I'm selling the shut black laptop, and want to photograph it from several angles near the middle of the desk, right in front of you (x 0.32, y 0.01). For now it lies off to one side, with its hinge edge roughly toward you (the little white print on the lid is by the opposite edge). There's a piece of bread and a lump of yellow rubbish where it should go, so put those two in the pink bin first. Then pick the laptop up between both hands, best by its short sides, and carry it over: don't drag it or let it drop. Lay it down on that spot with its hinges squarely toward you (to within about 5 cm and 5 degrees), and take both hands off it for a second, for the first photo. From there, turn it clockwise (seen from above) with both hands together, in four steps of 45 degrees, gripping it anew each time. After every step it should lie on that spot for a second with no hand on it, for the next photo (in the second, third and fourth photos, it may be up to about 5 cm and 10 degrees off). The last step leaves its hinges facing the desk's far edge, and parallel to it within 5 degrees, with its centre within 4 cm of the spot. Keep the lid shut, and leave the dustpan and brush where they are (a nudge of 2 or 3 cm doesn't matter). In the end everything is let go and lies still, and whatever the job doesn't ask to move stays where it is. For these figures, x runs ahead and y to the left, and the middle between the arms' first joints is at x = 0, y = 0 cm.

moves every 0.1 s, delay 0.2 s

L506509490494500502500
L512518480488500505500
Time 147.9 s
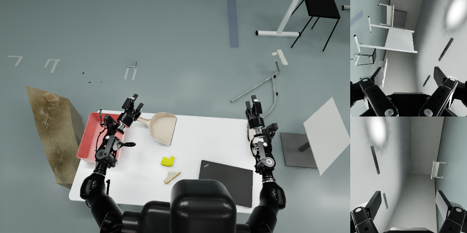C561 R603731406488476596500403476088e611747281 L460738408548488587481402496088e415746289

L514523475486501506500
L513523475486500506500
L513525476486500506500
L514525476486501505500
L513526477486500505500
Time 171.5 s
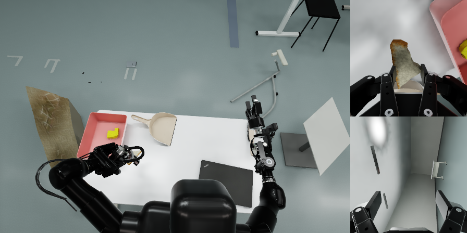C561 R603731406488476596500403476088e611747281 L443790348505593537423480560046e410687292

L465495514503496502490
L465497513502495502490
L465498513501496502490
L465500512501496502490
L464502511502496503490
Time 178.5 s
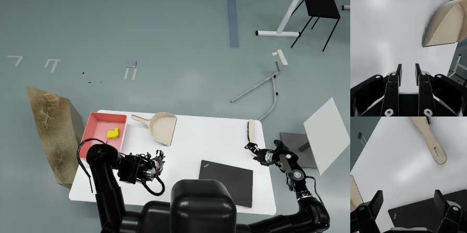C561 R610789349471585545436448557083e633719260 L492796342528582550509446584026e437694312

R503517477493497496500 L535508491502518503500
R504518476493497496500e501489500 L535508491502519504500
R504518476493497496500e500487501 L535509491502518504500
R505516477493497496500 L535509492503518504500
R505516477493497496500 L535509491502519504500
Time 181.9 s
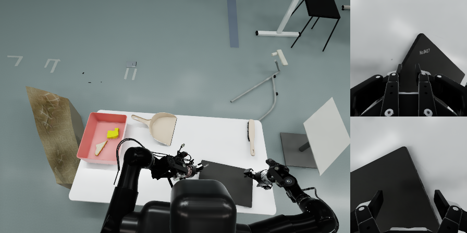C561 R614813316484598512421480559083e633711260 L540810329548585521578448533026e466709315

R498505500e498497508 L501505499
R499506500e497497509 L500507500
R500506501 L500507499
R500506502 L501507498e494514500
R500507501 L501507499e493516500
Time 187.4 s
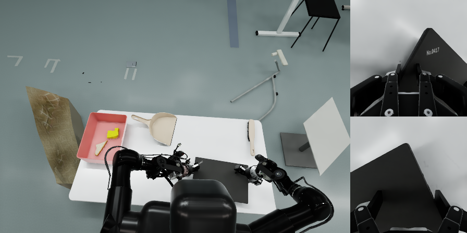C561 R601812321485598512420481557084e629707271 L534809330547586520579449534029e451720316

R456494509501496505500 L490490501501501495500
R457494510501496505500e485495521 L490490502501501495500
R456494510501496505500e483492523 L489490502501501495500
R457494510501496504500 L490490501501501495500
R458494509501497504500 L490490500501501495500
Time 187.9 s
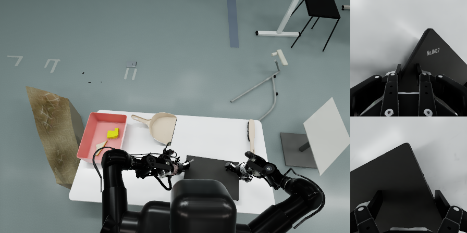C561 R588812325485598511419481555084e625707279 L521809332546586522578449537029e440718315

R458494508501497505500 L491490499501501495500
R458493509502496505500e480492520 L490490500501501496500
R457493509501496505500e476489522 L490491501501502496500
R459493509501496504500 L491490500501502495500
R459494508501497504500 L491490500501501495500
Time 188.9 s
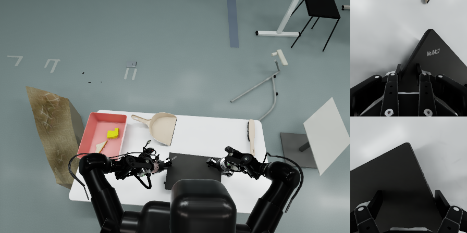C561 R562812332484598510416481551084e606704297 L494809336545586525575449541029e421712307

R461498506501497504500 L494496499501502496500
R464500504501498505500e475498511 L497498500501502496500e489504492
R467501503501498505500e475496510 L500499499501501495500
R473501504501497504500 L506499499501502495500
R475502503501498504500 L509499499501502495500
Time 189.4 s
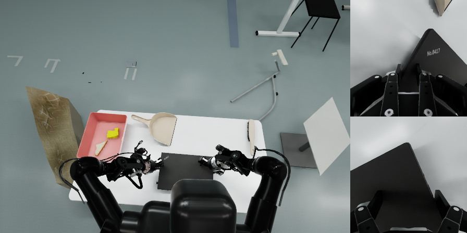C561 R553814333483598510415481549084e597704302 L485812336544586525575449542029e415712304

R479504501500499505500 L513500498501503495500
R481504500500499505500 L516500498501503495500
R483503500501499504500e488500504 L518500498501503495500
R483503500501498504500e487499504 L518500497501503495500
R485501501500498504500 L517499498501503496500
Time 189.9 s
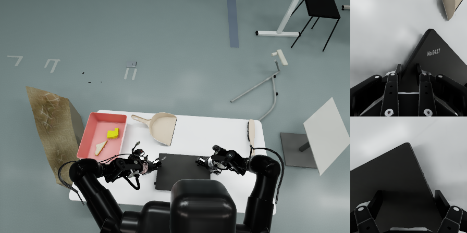C561 R550818334483598510415480548084e593706304 L482816337544586526574449543029e414714303

R486500501500499504500 L516498499501503496500
R490500501500500503500 L511498499501502497500
R494500500 L506498498
R498501500500501502500 L502499498500501499500
R501501499500501500500e497497501 L498501499
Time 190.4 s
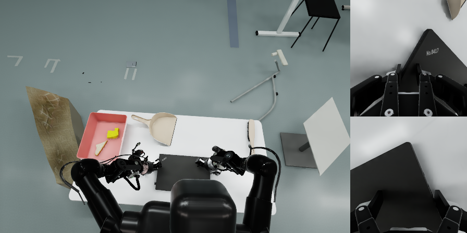C561 R550820334483598510414481548083e590706305 L482818337545585526574448542029e415716303

R503497499e497493500 L496497500500500500500
R505493499 L494493501
R507487500 L493486501
R507482501 L492482501
R505485500500500501507 L494486502500494502514
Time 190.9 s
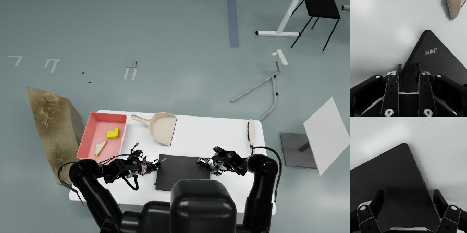C561 R552819334483598510415480548081e591704304 L481816337545585526574448543026e413715302

R503491500 L496492503498488503500
R503494499501500501505 L500494501497486503500
R503493500 L500494502498486503493
R503493500501500501505e500491498 L501495500498487503494
R503494500 L501495500497487503500
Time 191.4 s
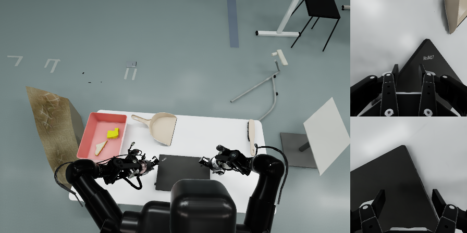C561 R554813333481598510415479548076e594699302 L478811338535588531565453559037e412712301

R503494499500500501506 L502495501497487503500
R502494499 L502494502497486503500
R502496500 L502496500498493502500
L503498500
hold
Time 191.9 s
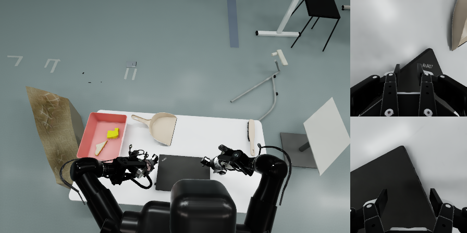C561 R555810333480597511416477548071e595696301 L477809338523592533552460575034e415713303

hold
hold
hold
hold
hold
hold
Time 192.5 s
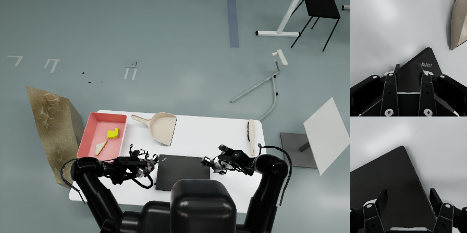C561 R555810333480597511415477548071e595697301 L478809338523592533553460575034e415713304

R498511500 L500510498502499499500
R496523500501499499500 L500521496503498498500
R496525499 L501524494
R495520499 L503520496
R495512500 L505512499
R493507499 L505507499
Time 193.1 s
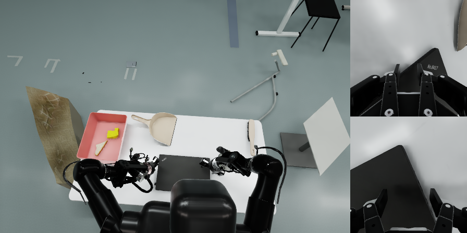C561 R554817333481597511415477547071e593701303 L478816337524590536551457574034e416718304

R492503500 L506503500
R491502500 L507502500
R491501500500500501500 L508500500500501499500
R491499500500499502500 L509498500
R487498500500499503500 L512496499501502498500
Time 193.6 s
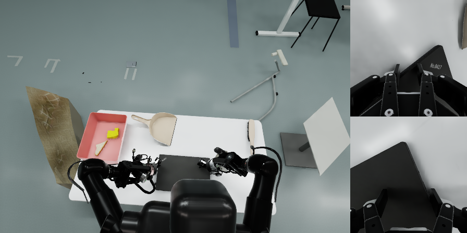C561 R552820333481598511415478547071e590704304 L481819337524590535551457575034e419721305

R484496501500499504500 L516495499501503497500
R481495501500499504500 L519493499501503496500e507495505
R479493501501498505500 L522491500501504495500e507494506
R479488501501498505500 L521487500501504495500
R480484501501499505500 L520483500501504495500
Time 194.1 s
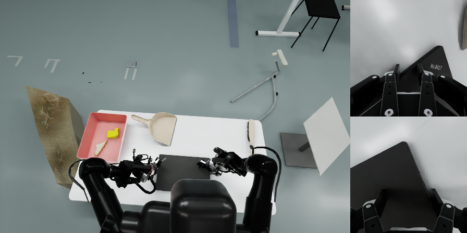C561 R551820333482598511414479547072e590704304 L481819337523591536551458575035e420720306

R481483499501502506500 L521482502501507495500
R481484497501505506500 L522483506501509495500
R482487493501509506500 L524486512501514495500
R481488490501512506500 L525489516501518496500
R481490487502515506500 L528491517501520496500
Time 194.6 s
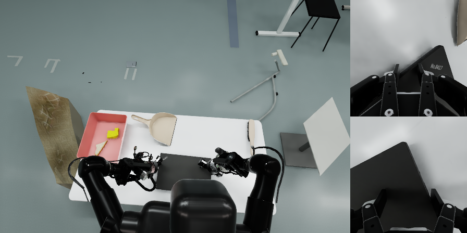C561 R553817331484598513418479554073e592701303 L483815340526591533557458571035e421716307

R481490487503516506500e512504496 L530493517501521496500
R480491487503516506500e512508497 L532494514500521496500
R479492488502517506500 L533495513499521496500
R478492490503516506500 L536496511498522495500
R478492492504516506500 L537496509498522495500
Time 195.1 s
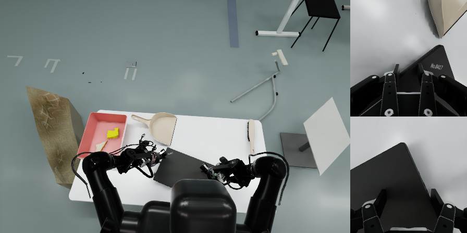C561 R553816322488598518437479575073e596703302 L488815349534591525575458552035e426714310

R477492494504516506500 L538497506498521496500
R476492496504515506500 L538497504498520496500
R477493499505513506500e476494508 L537498500498518496500
R479494503506510504500e471490509 L536499497497516495500
R482496508506506503500 L533501493497512494500
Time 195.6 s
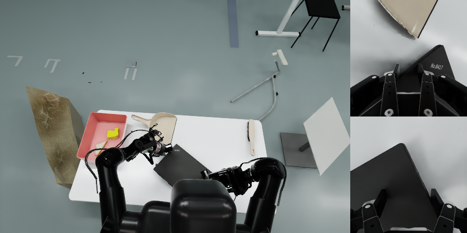C561 R550816312493598520465479591073e597709302 L496815359539591513588459526035e437717314

R483498511506503504500 L528504490497508495500
R484499513505501505500 L524505486496506495500
R484499515505499504500e484494503 L521504485496504495500
R487499515505499504500e481490504 L519502486497503495500
R489498515505499503500 L518501488497502495500
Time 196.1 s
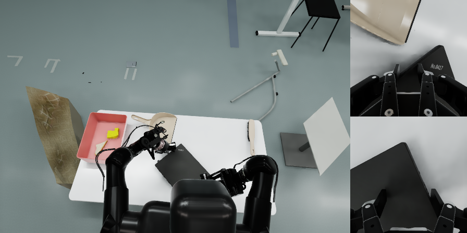C561 R548818308495598521474478594073e590708305 L501817361540591508590459515035e445721315

R492498512504499502500 L513500492498502496500
R494499508503500502500 L509499495498501497500
R496500504502500502500e484491502 L505498498499500497500
R498501499500500501500e480489502 L501498500500500498500
R501496498 L498494503
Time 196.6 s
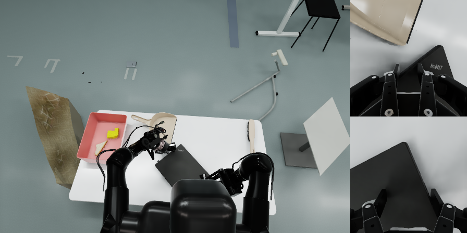C561 R548820308494598521475478594073e585706306 L501819361541591508590459516035e445722315

R504493496 L495491506
R505487494 L494485509
R506483493e494477496 L494480510
R503481496e490474495 L496479507
R503482499 L498480504
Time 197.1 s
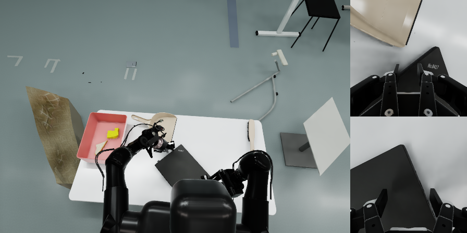C561 R549816306494597521474478594071e582701306 L499815363542590507589457515034e444720315

R501490499 L499488502
R500497500 L499495502
hold
hold
R496499511501492501505 L499499488499493501504
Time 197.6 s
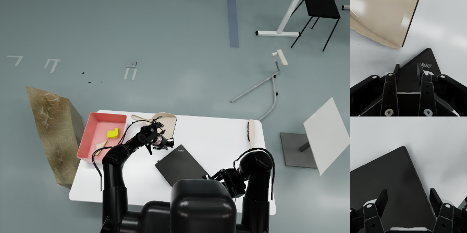C561 R550811305494597522474477594071e580693304 L499809364542590508589457515034e442716315

R494499523502484502500 L500499476498487502500
R496498531503482502490 L501499469498487503506
R496499530503482502495 L501499470498487503500
R495499530503482502494 L501499469498487502505
R496499530503482501500 L500499469498487502500e496486498
R495499530503482501494e506502500 L500499469498486502500e501486500
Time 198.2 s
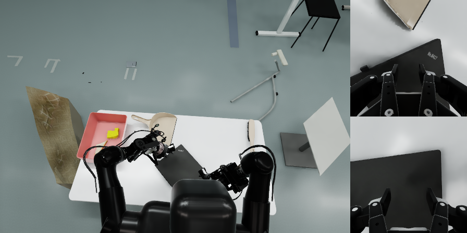C561 R546810317483596521449473582061e579690303 L499809353536592514585462536041e436711314

R495499530502482502495e508506501 L500499470498487503500
R494499529502482503493 L501500470498487503505
R495500530503482502495 L502500470498486502505
R495501529502482502493 L503500468498487502506
R495500529502482502495 L502501467498487502500
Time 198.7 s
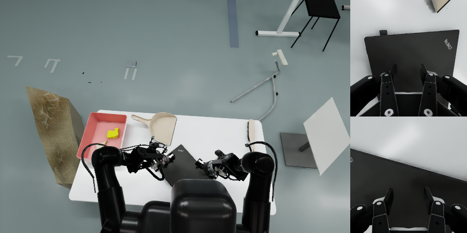C561 R543809331472594518425467558052e581691303 L498809338527594520574467558046e436707314

R496500527503483501493e505517504 L503501470498488502505e509503503
R495501522502486501495e506517504 L503501474498490501500e511501503
R494500518501490502500 L502500481499493501500
R497500511501494501500 L501500489499496501500
R497500508501495501500 L501500490499497501500e516488503
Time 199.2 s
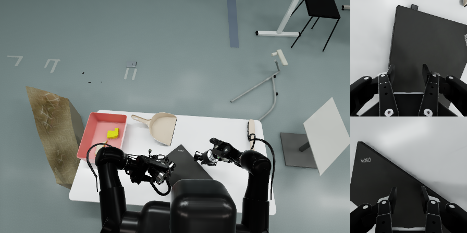C561 R541809344465593511413463532043e581698305 L498810325519596522560471575052e439709315

R496501508500494501500 L500499491500496501500e521483503
R496501509501494501500 L501499493501498501500
R496500508501495501500e505511501 L501499494501498501500
R497500506500495501500e506511501 L500500493500497501500e515491501
R497500508500496502500 L501499493500497501500
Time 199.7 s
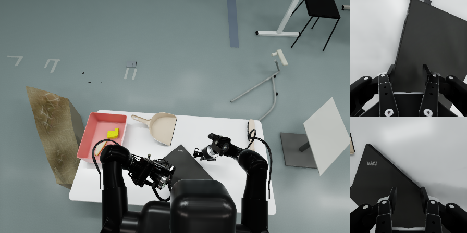C561 R540809349463593508410462521042e580702306 L498810319516596522554473580052e445705316

R497500508501496501500 L501499493500497501500
R497501504 L500500495
R498501501
Le507494500
Le507494500
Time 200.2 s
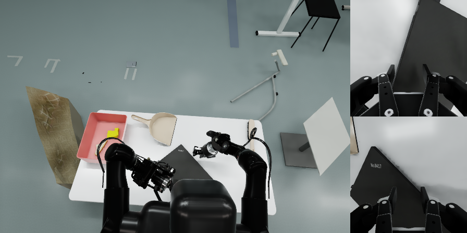C561 R539809352461592507409461516042e581705306 L498810317514597522551474582052e450703316

hold
hold
hold
hold
hold
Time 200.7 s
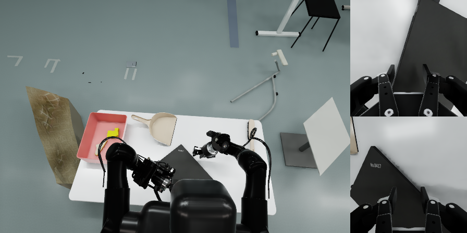C561 R539809352461592507409461516042e581705307 L498810317514597522551474582052e451702316

hold
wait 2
R498511499499500498500 L501510500
R496522499499500496500 L501521499501500499500
R495523496 L501523500
R497519496 L502520500e519506501
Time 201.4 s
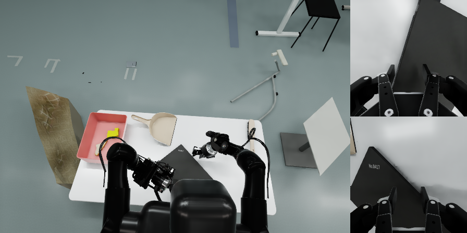C561 R538813351463593506409463516042e580708307 L499813317514596523551473582052e453703316

R498512496e505512500 L504512504e523496500
R497507496e507509499 L505505507
R494502497 L505502507
R495501495499500501500 L505501505
R494501494 L505499506501500499500e511494499
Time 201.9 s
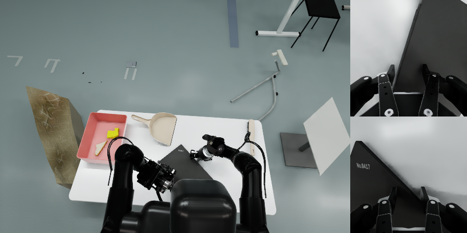C561 R535819350464593506408464516042e579713307 L500819318515596523551473582052e459706316

R492501493499499501500 L506498508502500499500e511493498
R488500490498498502500 L507496510503501499500
R485500488497497503500e504506499 L509494513504500498500
R482498486497497504500e505506499 L510492515505500497500
R479497484496498505495 L512490518505500496500
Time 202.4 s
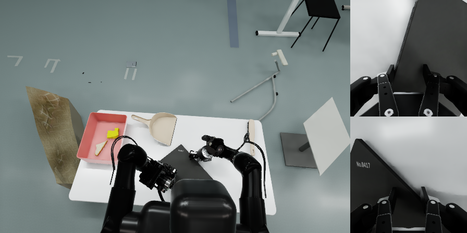C561 R535819349466594506407465514043e579713307 L501819318514596522551473582054e462704316

R481493484496498505495 L513486517505500496500
R482488486496498505495 L513483517505500496500
R484486486496501505500 L513482519505503495500e503483497
R485487485496504505500 L513483520505506495500e502482497
R488489483497508505500e517493497 L511485522505511496500
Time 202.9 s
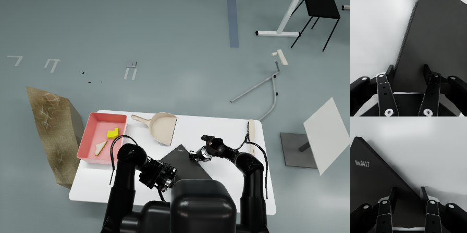C561 R535817349466594506407465515041e582713307 L501817319514597522551474582056e462702315

R490491481497512505507e521493496 L511487524505515496500
R491492480497514506500 L510489526505516496500
R493493479497515506500 L511491528505517496500
R492493479498515505500 L512491527504518496500e488497500
R491493479498515505500 L512492526504518496500e486500501
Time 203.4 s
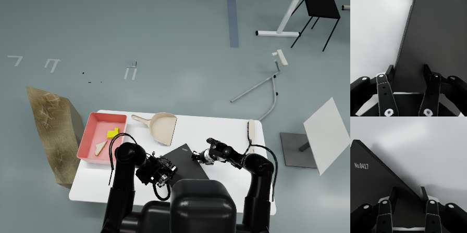C561 R540815345468594516415465538041e590709305 L500815323520596518571474566056e462696314

R490492479498515505500 L514493524503516495500
R490492480498515505500 L516493522503517495500
R487491482499514506500 L516492521503517496500
R486491483500513506500 L517492519502517496500e494503501
R485493484500511506500 L518494515501515496500e492507502
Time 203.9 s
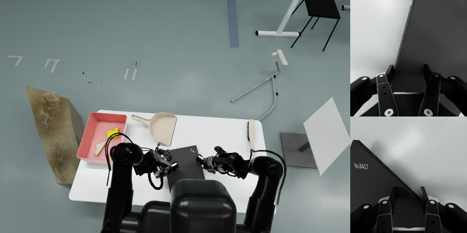C561 R545815339475594524429465561041e596707303 L500815329524596511587474543056e459696315

R484494487500510505500 L519496513501511494500
R483496491501506505500 L519498510501508494500
R481497494501502506500 L518500506501506495500
R481498497501500505500 L519500503501503495500
R481498499501498505500 L519500501500501494500e495510502
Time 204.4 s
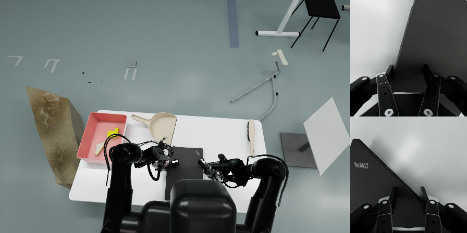C561 R546816333480593529444464575041e599709302 L501816335525597506594474522056e457699315

R482498500501498505500 L516500501500500495500e492510502
R483498501501498505500 L515499501500499495500
R487499500500498504500 L511499501500500496500
R491499500500498503500 L507499501500500497500
R496499499500499502500 L504499501500499497500
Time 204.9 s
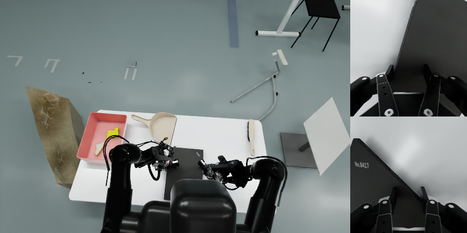C561 R546818333479593529446464576041e599711302 L501819335525597506594474522056e455702316

R500500499500500501500 L500500501500499498500e491505501
R503496499 L496497502e487501500
R506493499 L493493502
R509486500 L491487502
R511482500 L491482502
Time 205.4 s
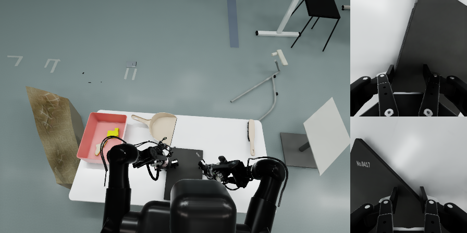C561 R547817332478593529446463576039e600709301 L499818335527596506594472522054e452702316

R504486500500492498514 L492485503501491500500
R499493500499484497500 L492491503502483498500
R497496501499481497500 L493494501502481497493
R498497501499482497496 L493494501501481497493
R498497500498482497500 L494495500501482497491
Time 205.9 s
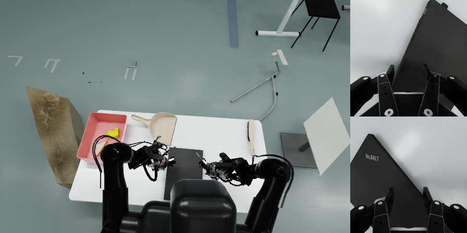C561 R547812332475594523432466564052e601704300 L496812336527595513587470539052e447698315

R498497501498483497504 L494495500501482497494e482505498
R499497502500489498500 L496497499501488498500e486505498
R499498501500489498507 L495498499500488498494
R498498499499485497500 L494497501501484498495
R499498502499489498500 L496497501501489498500
